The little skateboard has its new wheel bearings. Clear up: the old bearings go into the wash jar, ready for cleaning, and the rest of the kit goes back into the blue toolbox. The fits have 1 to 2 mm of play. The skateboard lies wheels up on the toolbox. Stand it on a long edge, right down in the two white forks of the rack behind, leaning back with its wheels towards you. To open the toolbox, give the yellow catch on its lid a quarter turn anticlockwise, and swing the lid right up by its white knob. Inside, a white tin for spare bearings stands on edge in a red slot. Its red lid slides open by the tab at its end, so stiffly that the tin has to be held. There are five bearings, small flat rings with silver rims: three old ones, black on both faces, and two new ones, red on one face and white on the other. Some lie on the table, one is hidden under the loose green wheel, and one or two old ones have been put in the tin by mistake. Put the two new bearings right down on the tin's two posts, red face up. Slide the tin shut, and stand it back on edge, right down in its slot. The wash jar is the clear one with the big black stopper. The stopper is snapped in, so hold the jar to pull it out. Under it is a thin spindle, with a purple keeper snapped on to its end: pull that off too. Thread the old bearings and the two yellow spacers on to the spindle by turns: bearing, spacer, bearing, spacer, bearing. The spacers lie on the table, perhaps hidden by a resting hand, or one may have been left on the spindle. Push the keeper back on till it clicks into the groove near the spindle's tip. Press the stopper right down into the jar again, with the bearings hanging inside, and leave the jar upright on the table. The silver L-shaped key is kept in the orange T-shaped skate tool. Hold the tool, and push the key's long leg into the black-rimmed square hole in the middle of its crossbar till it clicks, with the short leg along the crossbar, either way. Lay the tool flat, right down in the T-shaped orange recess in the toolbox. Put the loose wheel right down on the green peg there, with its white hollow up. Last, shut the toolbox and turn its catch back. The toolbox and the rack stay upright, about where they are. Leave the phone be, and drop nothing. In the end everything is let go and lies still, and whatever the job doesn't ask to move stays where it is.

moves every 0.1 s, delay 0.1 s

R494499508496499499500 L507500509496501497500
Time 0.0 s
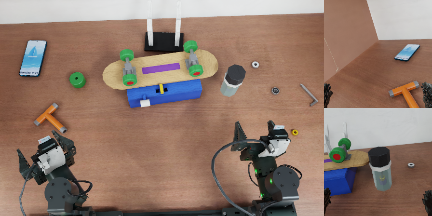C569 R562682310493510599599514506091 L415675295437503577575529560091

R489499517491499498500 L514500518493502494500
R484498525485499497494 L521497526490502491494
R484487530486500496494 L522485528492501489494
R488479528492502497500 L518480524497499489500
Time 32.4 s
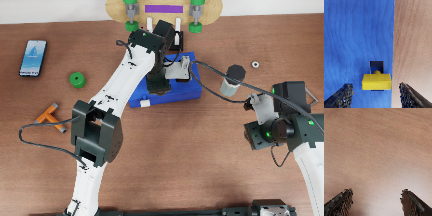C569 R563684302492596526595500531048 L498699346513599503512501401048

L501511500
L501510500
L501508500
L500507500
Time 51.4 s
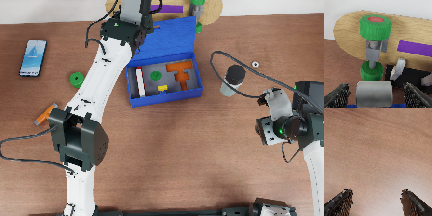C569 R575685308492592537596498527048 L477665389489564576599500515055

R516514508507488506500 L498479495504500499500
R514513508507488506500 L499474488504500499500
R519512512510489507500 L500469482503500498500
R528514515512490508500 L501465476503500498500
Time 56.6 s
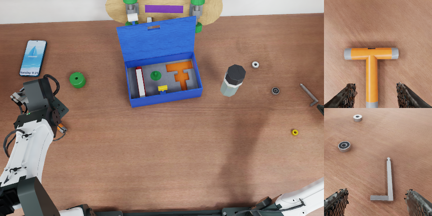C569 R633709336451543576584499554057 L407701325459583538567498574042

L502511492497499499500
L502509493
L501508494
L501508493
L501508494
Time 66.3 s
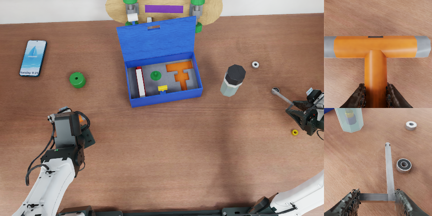C569 R601709331438548562571499571033 L429713312477583551591499542020

R467480496508491502490 L514494498502515500490
R459478494507489503490 L515493498502517500490
R471480499508492502490 L512494498501513500490
R472481497508492502490 L512495498501514500490
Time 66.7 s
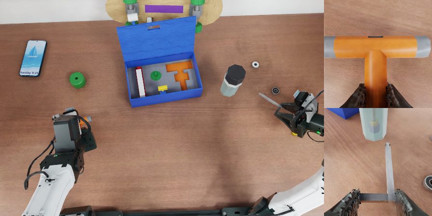C569 R590707328432548556563500577033 L433712311484583554596499529020

R468481494507491502490 L513495497501515500490
R460480491507489503490 L515494496501518500490
R472481497508492502490 L512494498502514500490
R472483495508492503490 L513494498502514500490
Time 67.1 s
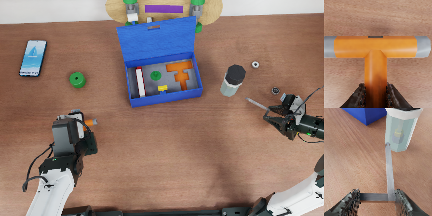C569 R580705324427548548555500584033 L436712309492583555599500515020

R468483492507491504490 L515495497501515500490
R460483488506488504490 L516494496501517500490
R473483495507492503490 L513494498502514500490
R473485494507491503490 L513495498502515500490
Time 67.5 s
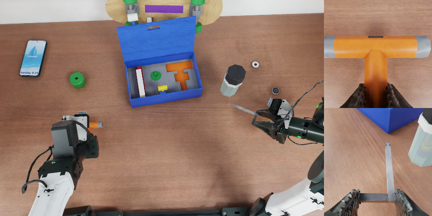C569 R569704319421548540545500589033 L439712307499584555600500502020

R469485491506490504490 L514497496502516499490
R461485486505487504490 L516497495502518499490
R472486493506491504490 L514496497502514499490
R473487492506491504490 L515496497502515499490
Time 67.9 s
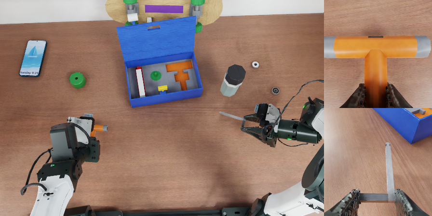C569 R559703314417548529533500594033 L442712306506584554599500488020

R469488489505490505490 L516496496502516499490
R461488484505487505490 L517497495502518499490
R472488492505491505490 L514496497502514499490
R473490492504491506490 L514496497502515499490
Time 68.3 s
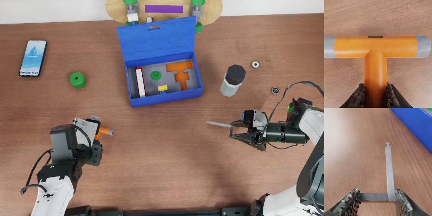C569 R549703308414548518520500598033 L446713304514584552597500474020

R469492489503489506490 L516496496502516499490
R462493485503487506490 L518496496502518499490
R460495486504487506490 L519495495502519499490
R460497487503487506490 L519494495502520499490
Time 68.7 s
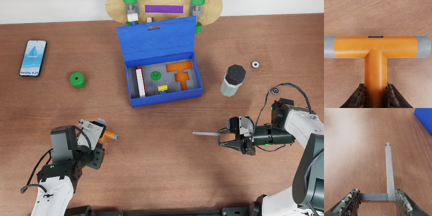C569 R539705302412548504504499600033 L449713302520585549592501461020

R459497486500488507490 L519493496502520499490
R472494492499493507490 L516492500503516498490
R470495495498495507490 L516490501504516498490
R464498499499494507490 L517488501504517498490
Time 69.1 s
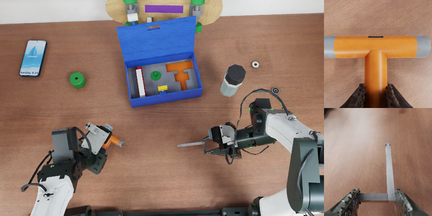C569 R529708298413549493490497599033 L452715299527586544585500447020

R456499495496492508490 L519487501504519498490
R468496495493496508490 L516486505505515498490
R469496494490498507490 L519483505506519498490
R465496495491498507490 L523482503505523498490
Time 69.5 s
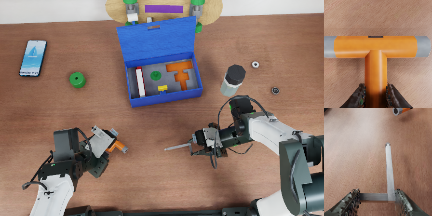C569 R519710297414549487481493598033 L455715296533586538577499436020

R462494493491498507490 L526482502505527498490
R466494490489500506490 L527482502506529498490
R478493491488502505490 L521482505507522497490
R488492493488502505490 L522482504507522497490
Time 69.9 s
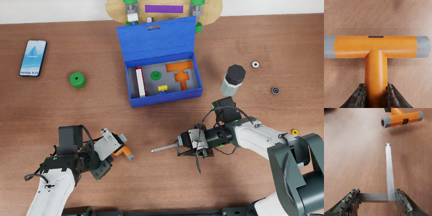C569 R509711296413548484478492597033 L460715293541587528560497420020

R494491496491501505490 L522483503506522497490
R494490498495500505490 L520484504505519497490
R494490498496499506490 L519484504505518497490
R494490498497498506490 L518484504505517497490
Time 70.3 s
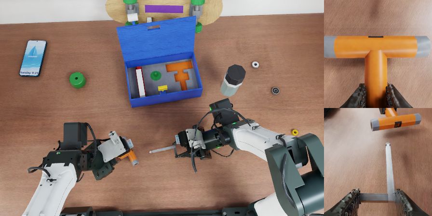C569 R509711295414548484481498598033 L464714291546587520545497411020

R495490498498498506490 L518484505505516496490
R495491499498498505490 L517485505505515496490
R496493500499499504490 L515485506505511496490
R497495501 L515485505505511496490
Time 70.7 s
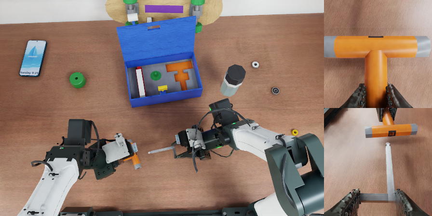C569 R508710294412544482480499598033 L467714290548587515534497406020

R498497502 L516485504504512496490
R499499503 L515485505504511496490
R499500503 L513486507504508496490
R500500503 L511486507504506496490
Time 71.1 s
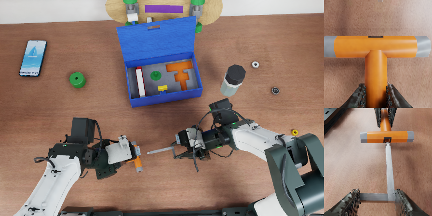C569 R507709294411542482480499598033 L469713289549587511525498403020

L510486507503504496490
L509486507503503496490
L509486508503503496490
L507489506503502496490
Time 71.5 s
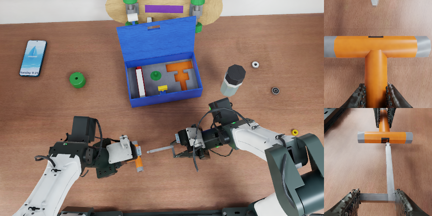C569 R507708295411542482480499598033 L470711290550586511523499403020

L505493503502501497490
L503497501
L501498501
hold
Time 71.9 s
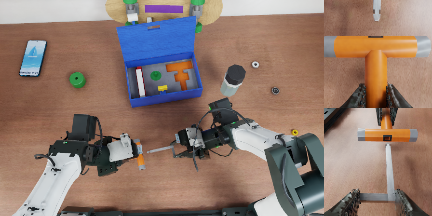C569 R507709295411542482480499598033 L471710290553584511522499402020

hold
hold
R498503500
R496505500
R496505500
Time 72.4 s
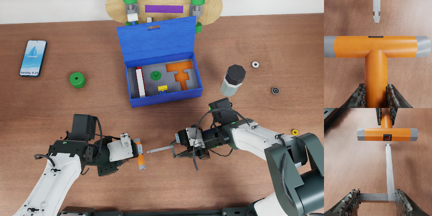C569 R507709296411542483480497598033 L471710290553584511522500402020

R498504497
R499503497
R499502497
R499502497
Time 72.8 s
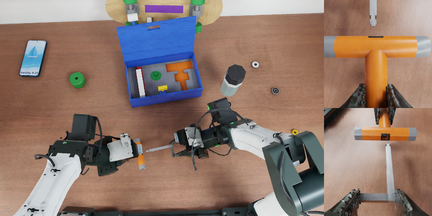C569 R506709296411542482480498598033 L471710290553584511522500402020

R499502497
R500502497
R500502497
R501502497
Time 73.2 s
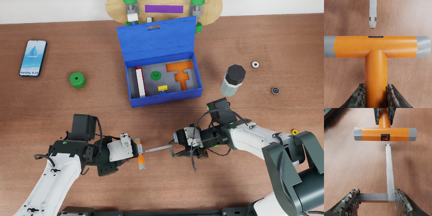C569 R506709296411542482480498598033 L471710290553584511522500402020

R501502497
R501502497
R501501498
hold
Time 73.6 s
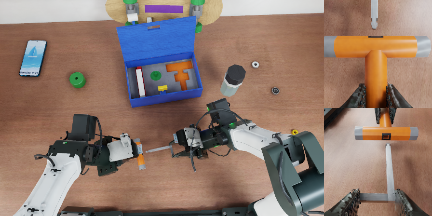C569 R506710295411542482480499598033 L471710290553584511522500402020

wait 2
R498499498
R495497498
R496497498
R495496499
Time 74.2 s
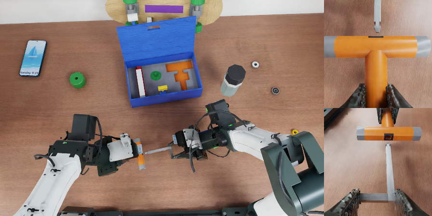C569 R505710294411543481479500598033 L471710290553584511522500402020

R494496500
R492496500
R492495500
R494495500
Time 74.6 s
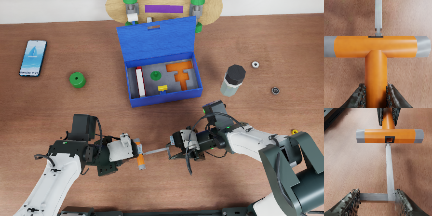C569 R503711294412543482480499598033 L471710291552585512522500402020

R496494500 L502499499
R497494500 L503498499
R497494500 L503498499
R497493500 L503498499
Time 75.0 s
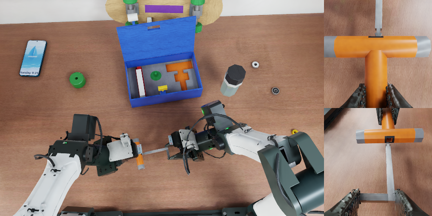C569 R503711294412543482480501598033 L470710291551585512522500402020

R497493500 L503498499
R498494500 L503498499
R498494500 L503499499
R498495500 L503499499
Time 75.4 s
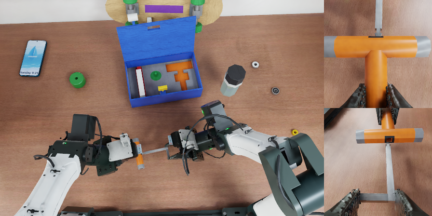C569 R503710294412544483481500598033 L470710291551585512522501403020

R498495500 L503499499
R498496500 L503499499
R498496500 L503500499
R497492501 L503500499
R497489503 L503500499
R496489503 L503500499
R496490503501498503490 L502500499
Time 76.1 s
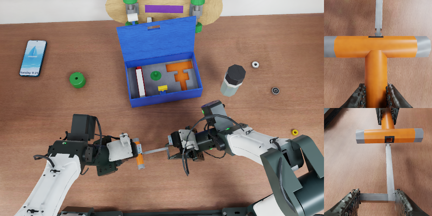C569 R503710294412545483481500598033 L470710291552585512522501403020

R495491504501498503490 L502500499
R495491504501498503490 L502500499
R495491504501498503490
R495491504501498503490
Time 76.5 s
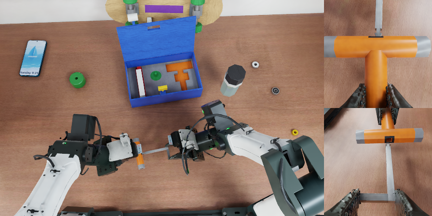C569 R503710294412545483481501598033 L470710291552585512522501403020

R495491504501498503490 L502500499
R495491504502498504490
R499491505502498504490
R503492505502498503490
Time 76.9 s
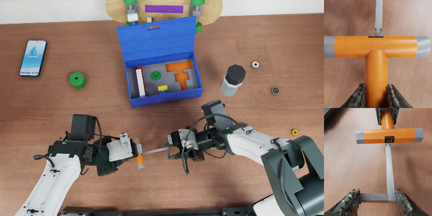C569 R503710294413545483481501598033 L470710291552585512522501403020

R505492506502498504490
R504493507502499504490
R506494507503499503490 L499502500
R507495508502499503490 L497503500
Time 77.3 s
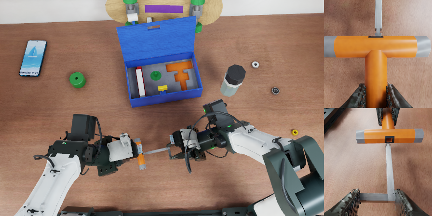C569 R504709293412545481480502598033 L472709290554583512521500402020

R508495509503499503490 L497503500
R508496509503500503490 L496503501500499503490
R507498510503501502490 L495504501500499503490
R506500511 L495504500499499503490
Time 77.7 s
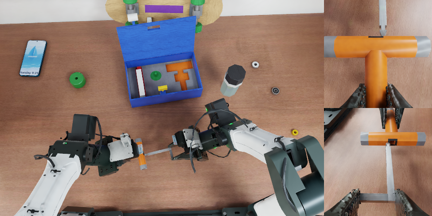C569 R505707293412542479478500597033 L472709290555583512521500402020

R505501510 L495504500499499503490
R504501510 L495504500499499503490
R505502510 L496503500
R505502510 L497502500
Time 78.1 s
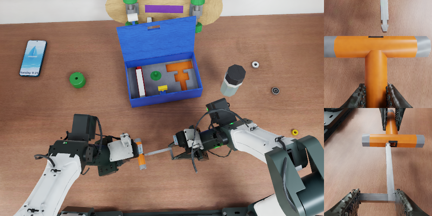C569 R506707293411541480478499597033 L471710291553584512521500402020

R503502508
R502503505
R501504503
R501504502
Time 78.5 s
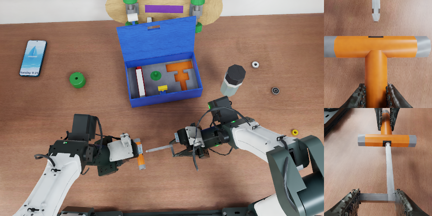C569 R506707295411541482479498598033 L471710291553584511521500402020

R501504501
R501503500
R501502500
hold
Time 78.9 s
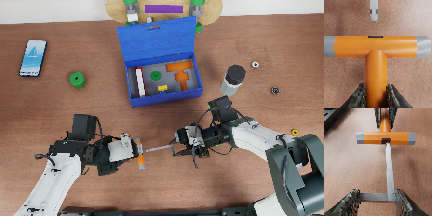C569 R506707296411542482479498598033 L471710290553584511521500402020

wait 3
R499503499
R498505498
R498506497
R499505495
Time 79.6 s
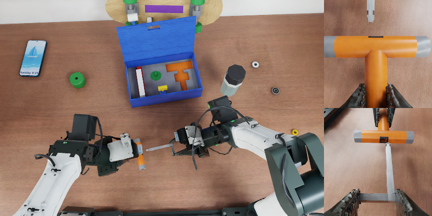C569 R506708297411542483479496598033 L471710290553584511521500402020

R500505493497500499490
R500505492497500499490
R500505492497500499490
R500505492497500499490
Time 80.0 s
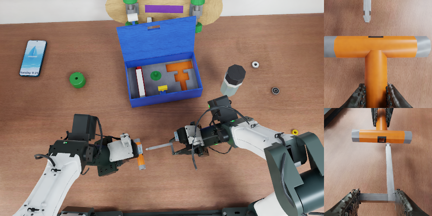C569 R506708297411542483480496598033 L471710290553584511521500402020

R500505492497500499490
R501503494497500499490
R500502496
R499501497
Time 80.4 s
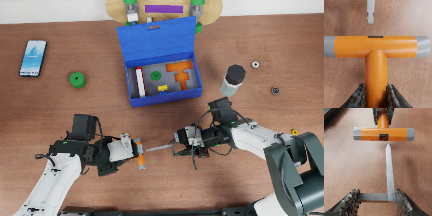C569 R507709296411543483480498598033 L471710290553584511521500402020

R499501497
R500501497
hold
hold
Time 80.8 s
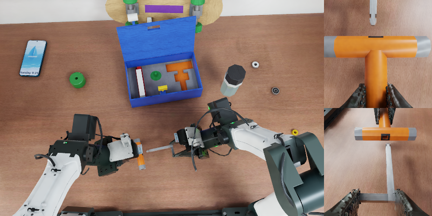C569 R506709295411543482480499598033 L471710290553584511521500402020

hold
R497499498
R494499496
R494499497
R494498499
R493496501
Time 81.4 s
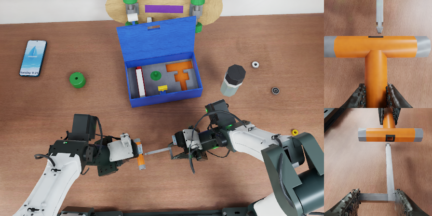C569 R505710294412543481479500598033 L471710290553584511521500402020

R492496500
R492496500
R494496501
R496495501 L502498500
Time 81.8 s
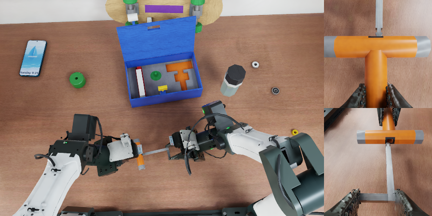C569 R503710293412544482480500598033 L470710290551585511522500402020

R497494501 L503498500
R497494501 L503498500
R497494501502499502490 L503498500
R497494501503499502490 L503498500
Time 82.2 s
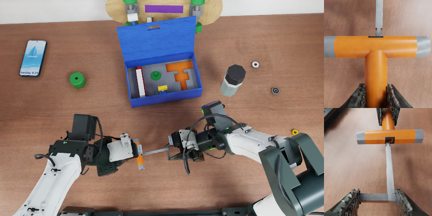C569 R503710293412544482480501598033 L470710290551585511522500402020

R497494501503499502490 L503498500
R497494501502499502490 L503498500
R498494500 L503498500
R498494501 L503498500
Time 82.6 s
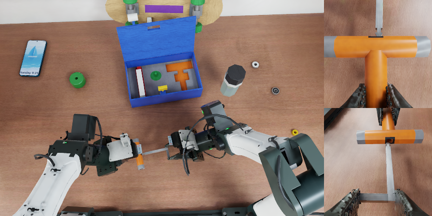C569 R503710294412544482480500598033 L470710291551585512522500403020

R498495500 L503498500
R498495500 L503499499
R498496500 L503498499
R497493502 L503498499
R496490504 L503499499
R496490504 L503499499
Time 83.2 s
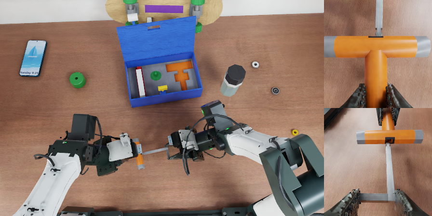C569 R503710294412544483481500598033 L470710291551585512522500403020

R496490504 L503499500
R496491504501499503490 L502499500
R496491505501499503490 L502499499
R496491504501499503490 L502499500
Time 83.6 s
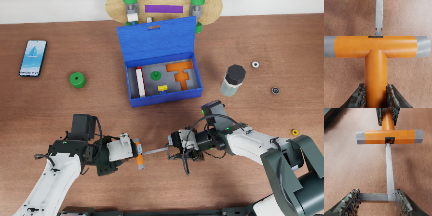C569 R503710294412545483481500598033 L470710291551585512522500403020

R496491504501499503490 L502499500
R496491504501499503490 L502499500
R496491504501499503490 L502499499
R500491505501499503490 L502499499
R503491506501499503490 L502499499
R506492507501499503490 L502499500
R505493508502499503490
R506494508503499503490
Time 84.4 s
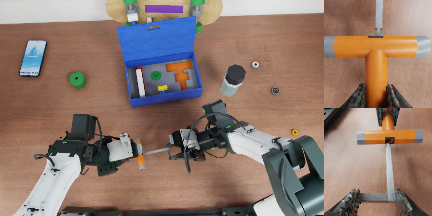C569 R504709293412544481480502598033 L472709290554583511522499402020

R507495509503499502490 L498502501
R508496508503499502490 L497502501501500503490
R508497509503500502490 L495503501501500504490
R506498509503500502490 L495503501501499504490
